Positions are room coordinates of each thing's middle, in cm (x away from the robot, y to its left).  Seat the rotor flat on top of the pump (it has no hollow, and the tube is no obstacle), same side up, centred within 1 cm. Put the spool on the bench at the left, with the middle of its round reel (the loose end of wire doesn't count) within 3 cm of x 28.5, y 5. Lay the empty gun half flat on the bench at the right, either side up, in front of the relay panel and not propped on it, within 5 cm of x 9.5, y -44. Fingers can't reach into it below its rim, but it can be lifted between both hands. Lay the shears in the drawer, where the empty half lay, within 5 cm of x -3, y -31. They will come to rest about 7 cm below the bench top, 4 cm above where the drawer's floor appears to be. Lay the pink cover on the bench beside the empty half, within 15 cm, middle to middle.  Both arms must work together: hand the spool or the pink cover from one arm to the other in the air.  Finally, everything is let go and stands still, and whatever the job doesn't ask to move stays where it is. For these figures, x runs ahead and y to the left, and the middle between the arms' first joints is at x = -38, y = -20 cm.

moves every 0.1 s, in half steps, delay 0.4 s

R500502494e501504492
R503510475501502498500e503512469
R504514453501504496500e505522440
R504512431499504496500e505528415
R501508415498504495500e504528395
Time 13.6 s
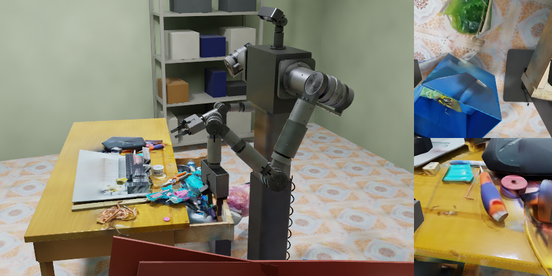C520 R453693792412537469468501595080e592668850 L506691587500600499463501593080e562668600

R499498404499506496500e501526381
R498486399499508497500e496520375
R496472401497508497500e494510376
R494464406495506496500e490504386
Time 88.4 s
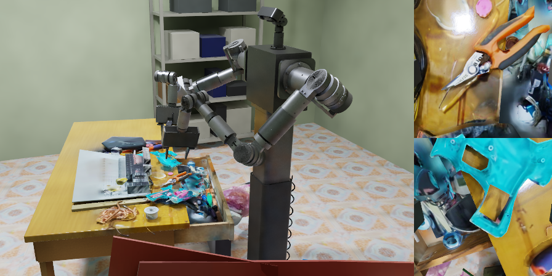C520 R454685752494599489403497524080e470652824 L465683687482593533596510524080e535650619

R515454442504524495500 L517458442494494494500e491466461
R511470459503516497500 L508472460495496496500e495472468
R505486481503508499500 L504486478
R503494492 L500494494
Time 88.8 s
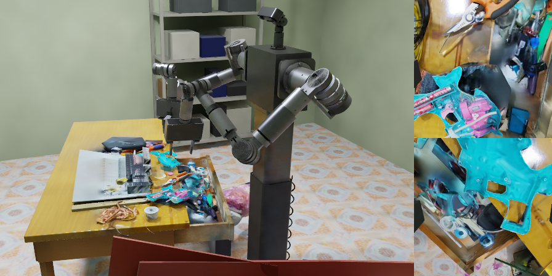C520 R457672736497600496413499550080e467647800 L472670669488596526595504529080e532644610

hold
hold
hold
R503516480499502497500e508506490
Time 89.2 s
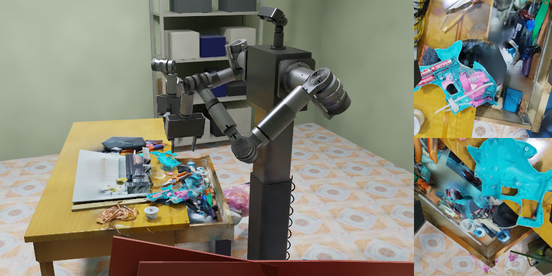C520 R458667729498600499419499559080e467642789 L474665662490597523595503532080e531639605

R507556432498504495500e525518466
R518604387498506493500e546530438
R529640368502506494500e564536423
R538654378505506498500e572534420
R545634406506502502500e567528433
R535588445e545518457
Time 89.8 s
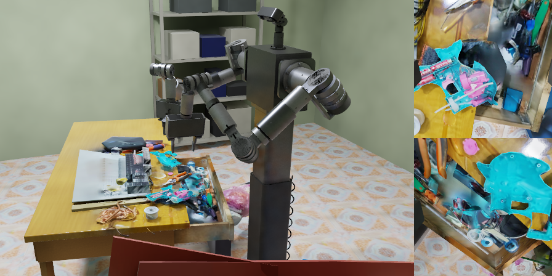C520 R457674719500600497421502562080e470643784 L474665662490597523595503532080e531639605

R520534480e519506482
R508506495
hold
hold
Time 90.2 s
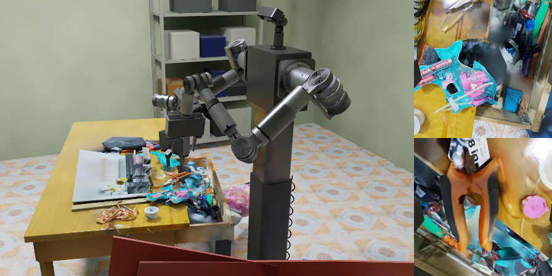C520 R463702696500600499423500564080e482649770 L474665662490597523595503532080e531639605

hold
R497508503
R494516504
R496520505
R496522505
R497520503
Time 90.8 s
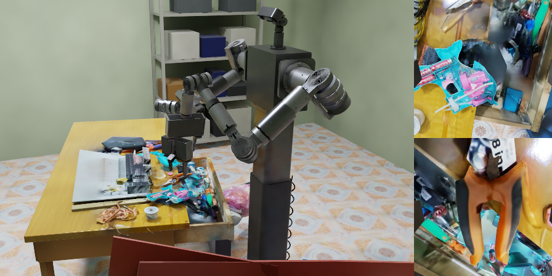C520 R465705694500600499423501564080e484650768 L474665662490597523595503532080e531639605

R499518502e516514497
R501518503e518514496
R507518498
R503510499500500500460
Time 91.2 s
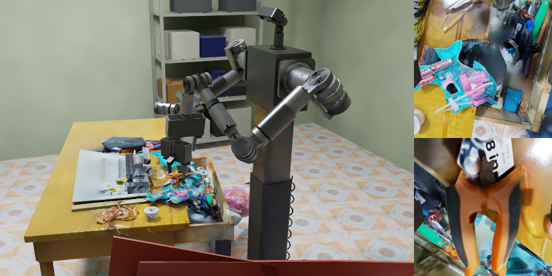C520 R464709695500600499423501564080e485652769 L474665662490597523595503532080e531639605

R502504501500500500460
R500500500500500500460
R500500500500500500460
R500500500500500500460
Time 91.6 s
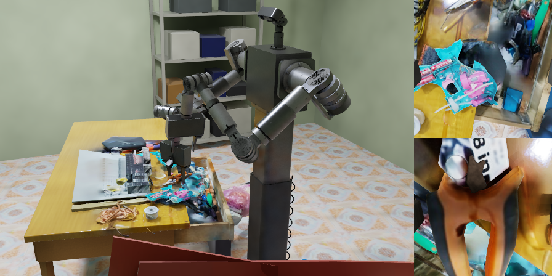C520 R463713696500600500423500564070e487654769 L474665662490597523595503532080e531639605

R500500500500500500460
R502490501
R503480503
R507474509500488500490
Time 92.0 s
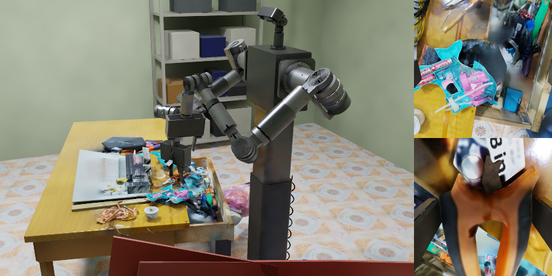C520 R463713696500600500423500564056e487654769 L474665662490597523595503532080e531639605

R512470515500478500490
R507476515499482502490
R506482513499488502490
R504492508500494500490e506506500
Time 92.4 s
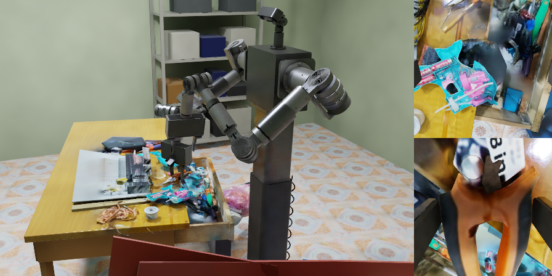C520 R465711696500600500422500562056e487654770 L474665662490597523595503532080e531639605

Re508504495
hold
hold
hold
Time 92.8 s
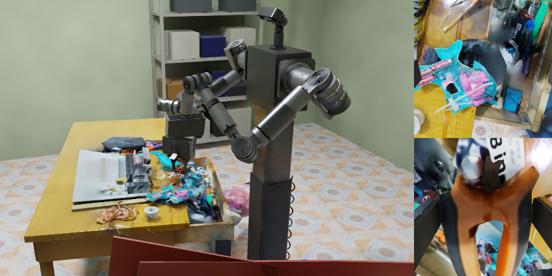C520 R466706699499600500415500553056e486654772 L474665662490597523595503532080e531639605

R499498502499496502490e494500506
R499496508495488507490e480500527
R504498523494478511490e464502553
R518508543494470511490e454502575
R539520567500464506490e448498590
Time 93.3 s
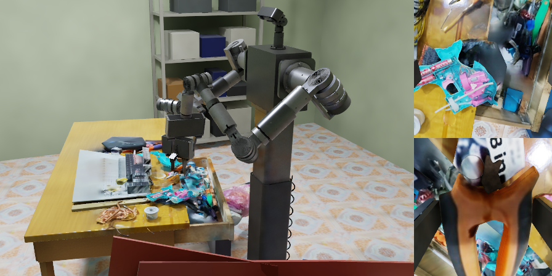C520 R466705699499600499415500552056e485655773 L474665662490597523595503532080e531639605

R561536595506462502490e451494595
R568542606508464496490e458494591
R564538600511470493490e471492575
R539526569508484496490e483494547
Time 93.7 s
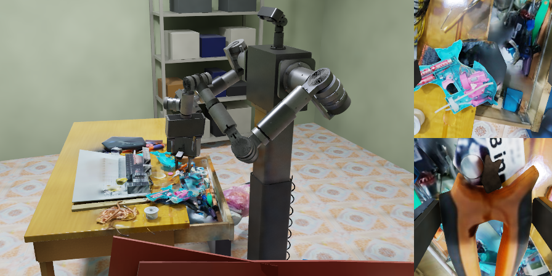C520 R473706704496600494406498534056e479655783 L474665661490597523595503532080e531639605

R512510530e492496521
R499502508
hold
hold
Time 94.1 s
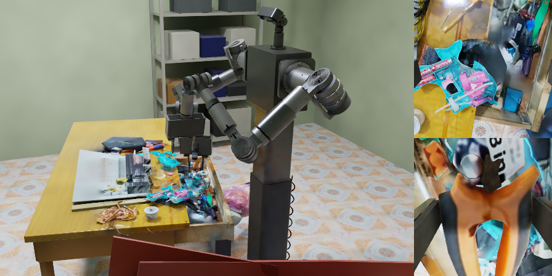C520 R487714724500600499401500511056e472654799 L474665661490597523595503532080e531639605

hold
R500508500
R501518498
R502524501e532536501
R503526503e540544502
R509526499
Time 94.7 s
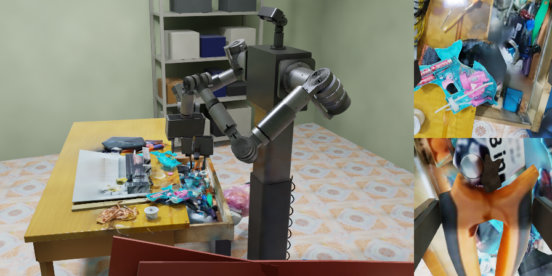C520 R488715726500600499400500509056e471654802 L474665661490597523595503532080e531639605

R506526500
R502524501e536534500
R502524501e545540499
R513526500
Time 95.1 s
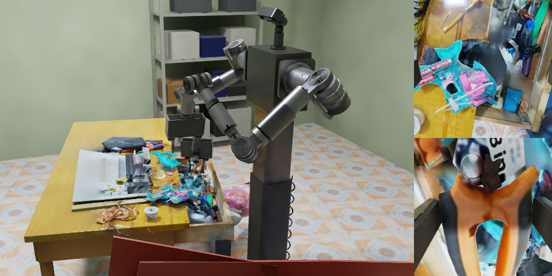C520 R486719726499600499400499510056e475659803 L474665661490597523595503532080e531639605

R508524501
R502520501e533526497
R502518501e537528497
R509518499
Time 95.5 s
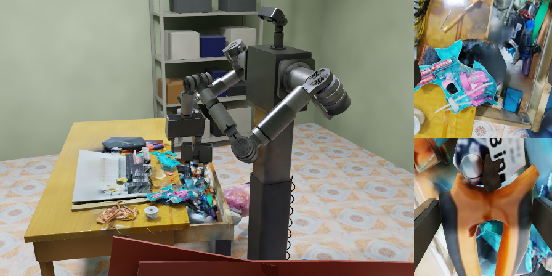C520 R487724726499600499400499510056e482665803 L474665661490597523595503532080e531639605

R504516499
R500508500500500500521
R499502502500500500521e514510497
R500500500500500500515e512508496
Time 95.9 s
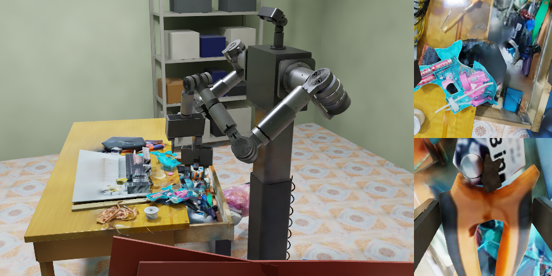C520 R487729726499600500400499510056e487669804 L474665661490597523595503532080e531639605

R504502499
hold
hold
R502484501
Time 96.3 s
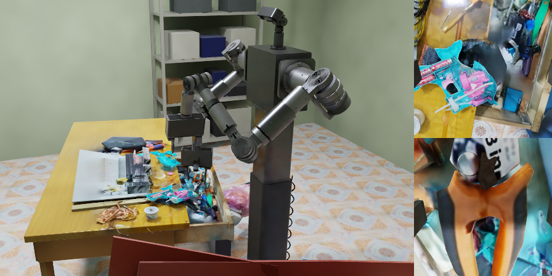C520 R487730726499600499400499510076e488671804 L474665661490597523595503532080e531639605

R502470501
R499446502
R499426504e490488481
R498414506e486484480
R504408508
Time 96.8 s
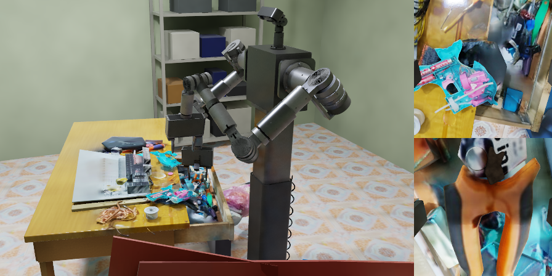C520 R488729727500600500400500510076e489671803 L474665661490597523595503532080e531639605

R501412509
R499420508
R498442506
R499462504
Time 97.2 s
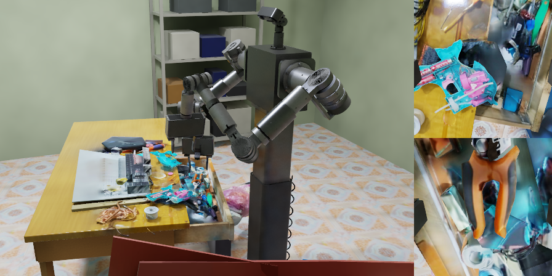C520 R488713729500600501400500510076e486668801 L474665661490597523595503532080e531639605

R500482500
R499494497
hold
hold
